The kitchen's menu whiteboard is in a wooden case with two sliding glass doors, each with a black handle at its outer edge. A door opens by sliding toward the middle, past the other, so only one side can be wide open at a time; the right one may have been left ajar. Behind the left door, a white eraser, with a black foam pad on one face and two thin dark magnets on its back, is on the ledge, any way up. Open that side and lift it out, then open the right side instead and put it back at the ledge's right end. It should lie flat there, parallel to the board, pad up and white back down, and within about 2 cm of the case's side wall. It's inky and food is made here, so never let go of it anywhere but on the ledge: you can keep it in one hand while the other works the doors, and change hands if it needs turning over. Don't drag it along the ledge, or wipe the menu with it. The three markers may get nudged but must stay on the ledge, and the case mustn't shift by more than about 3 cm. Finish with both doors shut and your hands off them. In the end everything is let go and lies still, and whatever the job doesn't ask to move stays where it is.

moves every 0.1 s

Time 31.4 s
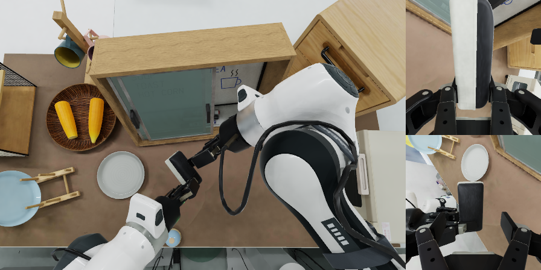C581 R500642257441575471555564554078e593594168 L498658242547571552565432534036e402586119

R490506502499499504500
R490506502500499503500
R490507503500500503500
R490508503500500503500
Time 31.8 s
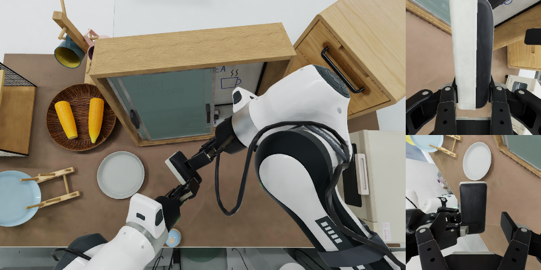C581 R498642256441575470554564554078e593594169 L498658242547571552565432534036e402586119

R491508504501500503500
R493507505501501503500
R494506506501501503500
R496505507501501503500
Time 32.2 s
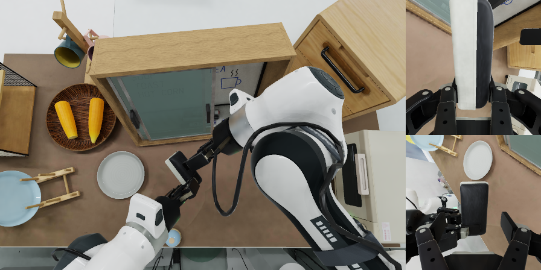C581 R497644255441575469553565554078e593594169 L498658242547571552565432534036e402586119

R496504507501501503500
R496504507501501503500
R496504507501501503500
R497503506501501503500
R498503504
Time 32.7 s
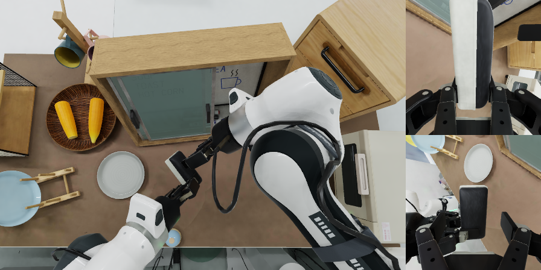C581 R496644256439573470552566554078e593595169 L498658242547571552565432534036e402586119

R500501502
hold
hold
hold
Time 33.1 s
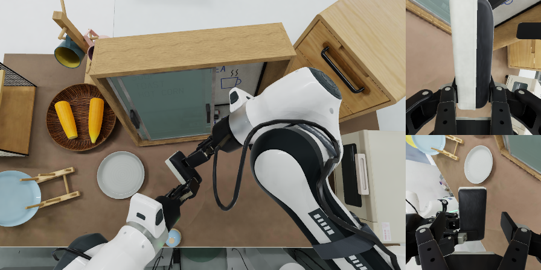C581 R496645257438573470552566554078e593595170 L498658242547571552565432534036e402586119

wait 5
R495505496
R489512493499500500500
R485518490
R484520490
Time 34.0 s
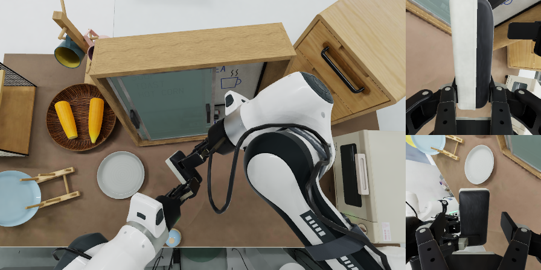C581 R493647256438573470552566554078e592595169 L498658242547571552565432534036e402586119

R486518492
R489515493
R490512494
R492510495
